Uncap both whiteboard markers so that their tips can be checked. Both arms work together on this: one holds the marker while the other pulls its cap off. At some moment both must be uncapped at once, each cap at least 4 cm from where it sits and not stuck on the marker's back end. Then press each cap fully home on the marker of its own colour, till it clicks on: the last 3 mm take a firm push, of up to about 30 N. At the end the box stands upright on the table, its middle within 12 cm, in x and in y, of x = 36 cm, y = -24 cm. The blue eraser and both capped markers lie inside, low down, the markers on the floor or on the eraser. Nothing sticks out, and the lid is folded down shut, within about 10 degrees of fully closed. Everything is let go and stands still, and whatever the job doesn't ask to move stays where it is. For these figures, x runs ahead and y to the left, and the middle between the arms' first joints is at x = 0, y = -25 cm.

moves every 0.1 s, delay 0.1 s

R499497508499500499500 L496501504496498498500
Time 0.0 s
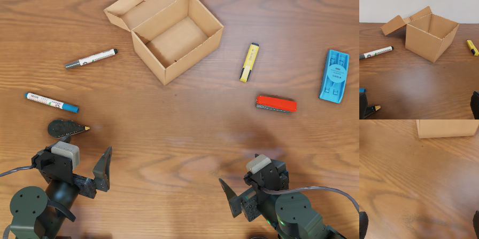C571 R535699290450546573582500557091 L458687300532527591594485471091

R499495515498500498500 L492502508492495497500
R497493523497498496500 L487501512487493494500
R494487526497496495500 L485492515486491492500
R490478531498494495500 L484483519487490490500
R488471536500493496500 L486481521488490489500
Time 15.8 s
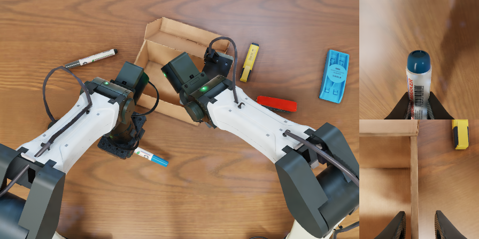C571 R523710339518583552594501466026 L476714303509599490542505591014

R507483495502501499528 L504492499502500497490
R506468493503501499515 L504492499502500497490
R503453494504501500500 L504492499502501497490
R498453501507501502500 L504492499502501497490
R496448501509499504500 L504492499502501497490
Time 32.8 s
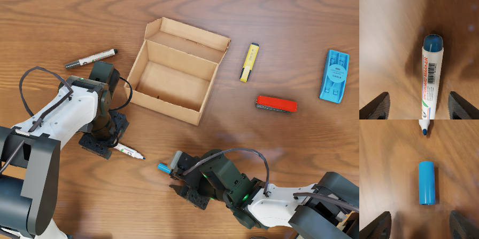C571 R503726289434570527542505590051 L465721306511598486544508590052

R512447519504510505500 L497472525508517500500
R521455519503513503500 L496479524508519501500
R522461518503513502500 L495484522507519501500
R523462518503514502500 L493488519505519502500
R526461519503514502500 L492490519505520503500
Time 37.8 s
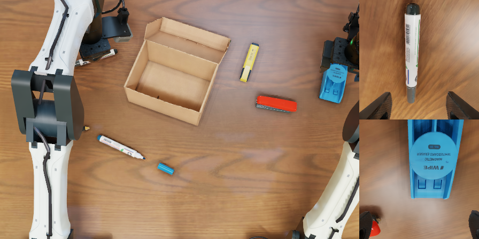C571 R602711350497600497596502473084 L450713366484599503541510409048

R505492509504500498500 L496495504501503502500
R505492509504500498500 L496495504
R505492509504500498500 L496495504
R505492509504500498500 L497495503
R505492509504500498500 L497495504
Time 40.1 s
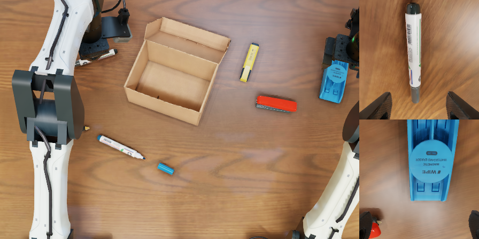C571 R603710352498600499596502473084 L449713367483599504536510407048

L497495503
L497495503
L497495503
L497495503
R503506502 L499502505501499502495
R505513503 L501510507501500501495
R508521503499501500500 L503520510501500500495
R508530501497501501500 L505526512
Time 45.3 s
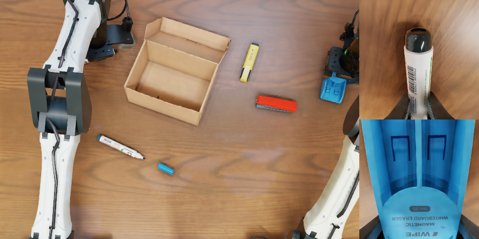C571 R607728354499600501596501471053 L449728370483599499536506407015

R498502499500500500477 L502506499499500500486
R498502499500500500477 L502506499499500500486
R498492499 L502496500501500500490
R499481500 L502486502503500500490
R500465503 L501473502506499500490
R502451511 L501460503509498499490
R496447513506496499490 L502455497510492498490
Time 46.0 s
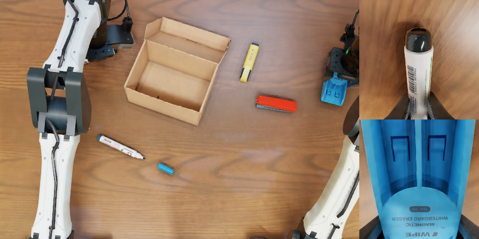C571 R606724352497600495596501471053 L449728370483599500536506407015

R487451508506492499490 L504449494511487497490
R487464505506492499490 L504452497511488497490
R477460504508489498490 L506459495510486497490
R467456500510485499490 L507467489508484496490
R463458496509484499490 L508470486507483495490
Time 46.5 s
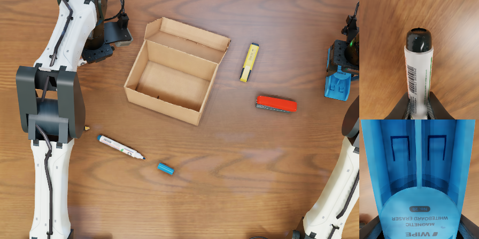C571 R603715350497600494598502478053 L449722366483599502547510412015

R460461495509482500490 L510468486508481495490
R460465492507482500490 L510466487509480494490
R460468491507482501490 L510466486509480494490
R458467491507481501490 L510467486509480494490
R457467490508481501490 L510469485508480494490
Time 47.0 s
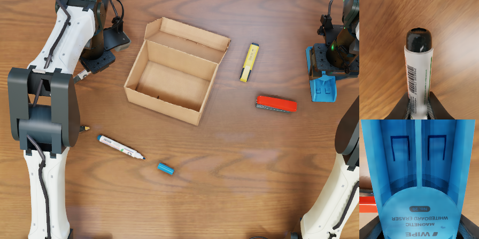C571 R589707345498600496600502500053 L450720358486599500566509425015

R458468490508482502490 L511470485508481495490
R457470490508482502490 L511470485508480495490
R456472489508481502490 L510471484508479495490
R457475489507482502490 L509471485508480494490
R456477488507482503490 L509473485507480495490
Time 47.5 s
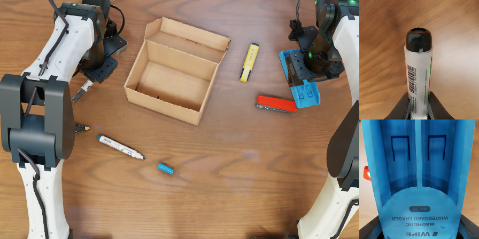C571 R575701340498600498598503521053 L452718351489599499580509441015

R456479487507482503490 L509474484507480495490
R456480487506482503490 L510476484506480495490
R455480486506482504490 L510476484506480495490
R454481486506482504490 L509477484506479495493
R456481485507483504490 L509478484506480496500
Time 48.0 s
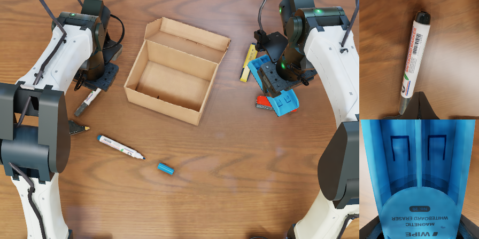C571 R558698333497600499589504545053 L453716342492600497593506463000

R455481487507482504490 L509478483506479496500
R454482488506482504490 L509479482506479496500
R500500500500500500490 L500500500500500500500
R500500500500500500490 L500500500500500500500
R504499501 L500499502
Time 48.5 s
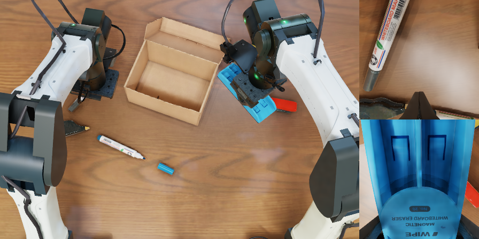C571 R546697329495600500580504560053 L455716336494600495598505480000

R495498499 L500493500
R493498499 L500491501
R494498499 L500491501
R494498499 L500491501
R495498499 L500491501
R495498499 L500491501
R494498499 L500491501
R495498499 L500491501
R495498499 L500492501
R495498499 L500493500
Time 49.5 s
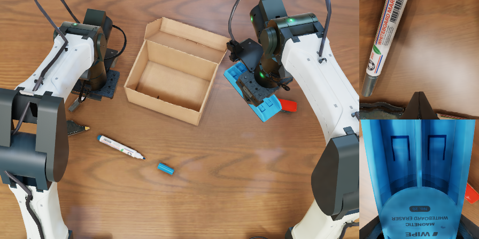C571 R547697330496600500581503559053 L455717336494600494598505479000

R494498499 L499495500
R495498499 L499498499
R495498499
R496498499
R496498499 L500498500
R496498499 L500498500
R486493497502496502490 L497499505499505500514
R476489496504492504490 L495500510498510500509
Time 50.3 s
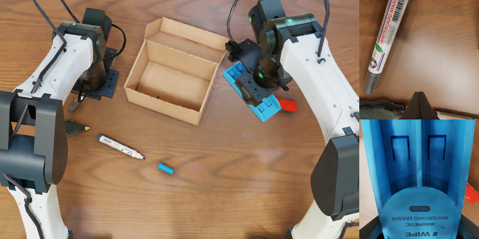C571 R547697330496600500580503559053 L455716336494600495598505479000

R465486497505488505490 L493501518497516500517
R458483499506485506490 L491505524496520501510
R464482502506486506490 L490511520495518501506
R463483511507485506490 L489512518494518501514
R460486518506484505490 L489511519494519501514
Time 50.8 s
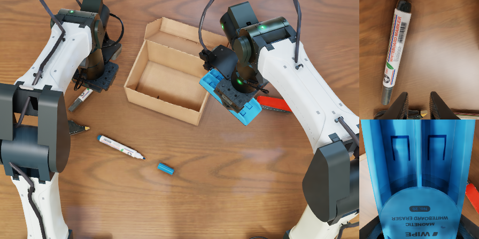C571 R534696327494600500569504572053 L454715342494600493592503462024

R460491518505484504490 L489510520495518501506
R459496517503484504490 L490510517496517501508
R460496518503483504490 L490510514496515501508
R461495519503484504490 L490510512496513501505
R461495519503484504490 L491512509496509502500
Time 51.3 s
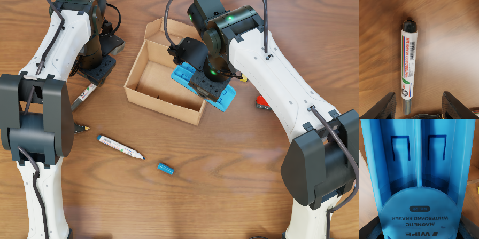C571 R519695333490599503553502585053 L452715348493599490583501445041

R464495517502485503490 L493513506497506502500
R468495516502486503490 L494513505498504502500
R472495513503488504490 L495518504498503501500
R477495511503490504490 L495523503498502501500
R483494508502492503490 L495524502497501501500
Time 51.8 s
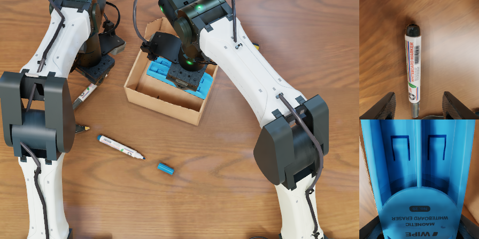C571 R507696339489599503538502593053 L451717350492599490580501439042

R488493505501495503490 L495526498496501502500
R492494504501497503490 L494527496495500502500
R493494503501498503490 L494527496495500502500
R493494503501498503490 L494526496495500502500
R493494503501498503490 L494523496496500501500
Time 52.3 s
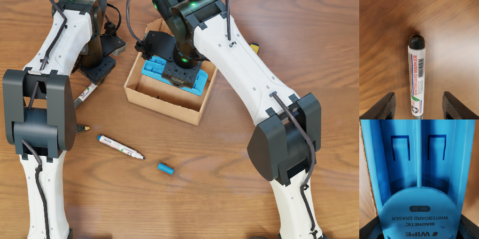C571 R505696340488599503534501594053 L451720351492599491579501439042

R494494502501499503490 L495523495496500501500
R494494502501499503490 L495524495495500501500
R494494501501499503490 L495521495495500501500
R494495501 L495520495496500501500
R495495501 L495519496496500501500
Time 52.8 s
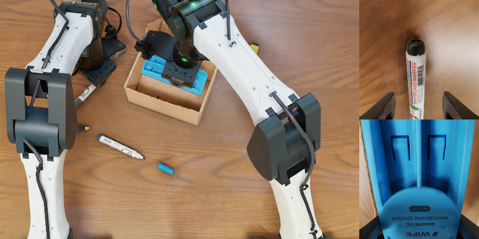C571 R505696340488599503533501594053 L451723351492599490579501439042

R495495501 L495517495496500501500
R495495501 L495516496496500501500
R495495501 L495516496496500501500
R495495501 L495516496496500501500
R495495501 L495516496496500501500
R495495501 L495516496496500501500
R495495501 L495513497497500501500
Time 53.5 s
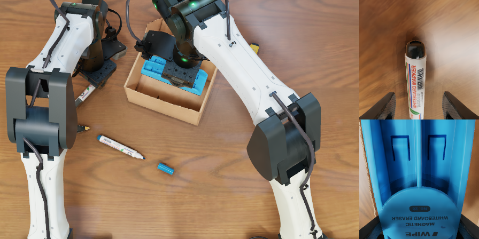C571 R505696340488599503533502594053 L451725350492599489579500439042

R495495501 L497508498
R495495501 L498503499
R496495501
R496495501
R496495501
R496495501
R496495501
R496495502
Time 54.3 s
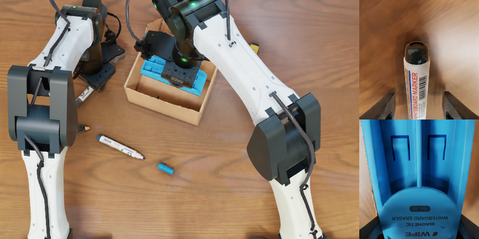C571 R504696340488599502533502594053 L450728349491599487579499439042

R497495502
R497496502
R498497501
R498497501
R498497501
R498497501
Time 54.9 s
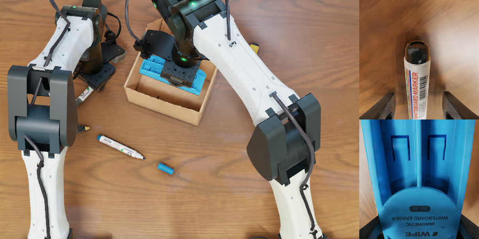C571 R504695340486599503533502594053 L450728349491599487579500439042

R499498500
hold
hold
hold
L500500500500500500460
L500500500500500500460
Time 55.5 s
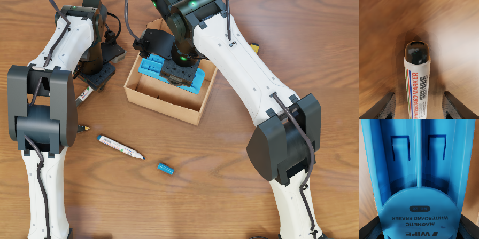C571 R503695340486599503532502595053 L450728349491599487579500439042

L500500500500500500482
L500500500500500500487
L500500500500500500487
L500500500500500500487
R500510499498500499490 L500490501
R501519498496500498490 L500480502
R501534496493500497490 L501468503501499500490
R501548495491499496490 L503458508503497500490
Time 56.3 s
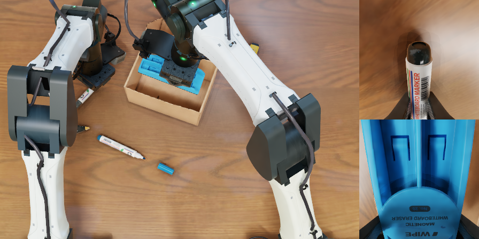C571 R503696340486599502532502595053 L449726348490598484579498439015

R502542494492500496490 L503465510505497500490
R504542493491500496490 L505468505507491500490
R503542494491500496490 L506469496507485500490
R502535495493500497490 L506470496507487500490
R503538494493500497490 L509470490508483499490
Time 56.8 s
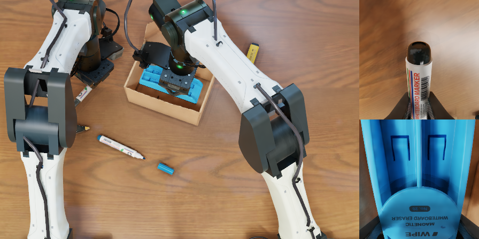C571 R503709339490599494532509594053 L449721346490598482583498445015

R503537494494500497490 L511473484507478499490
R504537495495500497490 L512473478507474499490
R504538494495500497490 L515473479508471498490
R505532494496500498490 L518474478508471498490
R504526494497500498490 L519476478508470497490
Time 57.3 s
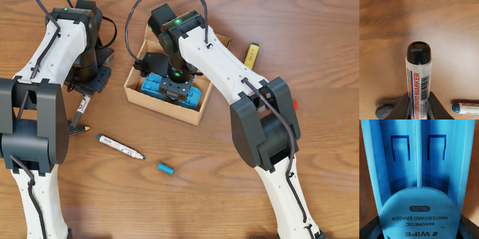C571 R503720339492599490532513594053 L449716337492598484595503469015

R504519494497500498490 L519479476507470497490
R504516495497500498490 L518481476506470497490
R504514495497500499490 L518482475505469497490
R504513495 L519483476505469497490
R504512495497500499516 L519484476505469497490
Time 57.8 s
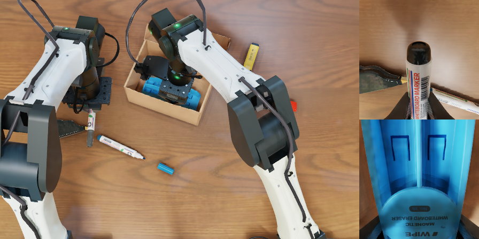C571 R503723339492599489532513594053 L453714325496599485600505503014

R504511495498500498516 L518484476505469497490
R504511496498500498512 L517485475505469496490
R505511495498500498500 L517486475505470496490
R504505496498500498500 L519487475504470496490
R504500496498500498500 L520489476503470496490
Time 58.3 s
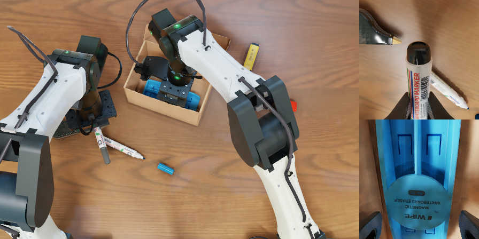C571 R503723339491599489532513594067 L456712315500599487594505535014

R503486498 L521491476502469496490
R501472501 L521492476501469496490
R498461506503501502500 L520493478501471496490
R497458507505501504500 L519493480501472497490
R499461504505501504500 L517493484501476497490
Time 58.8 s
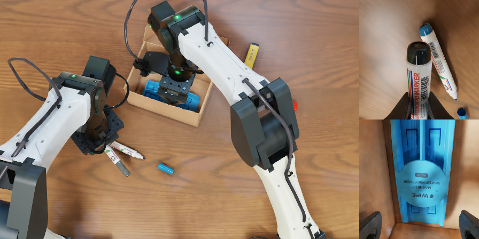C571 R504716337493599486532515594067 L462713303504599488574505567014

R499452503508501507500 L517493484501478497490
R499443502511501509500 L516493484502478496490
R500441499512501510500 L516493484502479496490
R503452484512502510500 L515493485501480496490
R505467471511502510500 L515493486501481496490
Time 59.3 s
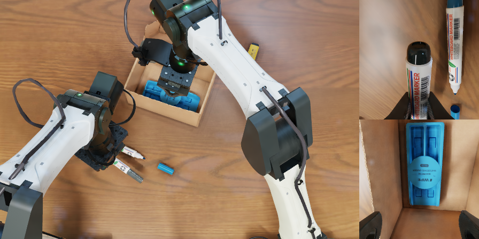C571 R502700338484599496531509595067 L466713296507599489555505583014

R505480469507502507500 L513493490501485497490
R503487464506503507500 L511493494501490497490
R502495461507504508500 L508493498502494497490
R504498453506505508500 L507493499502496497490
R504496466504505506500 L507492499502498497490
